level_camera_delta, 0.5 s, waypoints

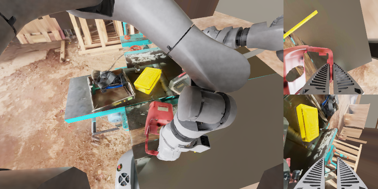R 200 323 552, -57 48 67, -46 -86 23, 37. L 67 524 84, -16 98 -8, -14 -11 -98, 8. Base. Head 0 54. Camera 599, -1 80 59, 100 2 0

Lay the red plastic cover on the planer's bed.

R525501458446535503499 L362481508499475501492 B500500500 E500499
